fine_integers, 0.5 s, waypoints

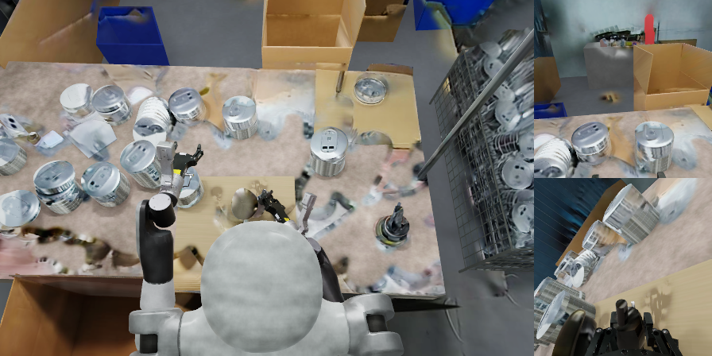R 468 -25 82, 87 44 -21, 15 -65 -75, 30. L 563 223 312, 94 -16 -29, -17 -98 -1, 69. Camera -34 -21 1328, 42 0 -91, -5 -100 -2
46828,-2528,8246,-19374,3960,-12478,3002,56254,22267,31177,24421,-2265,18130,6940

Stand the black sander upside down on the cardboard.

47944,196,5683,-17701,6108,-9347,0,56255,22267,31177,24421,-2265,18130,6940
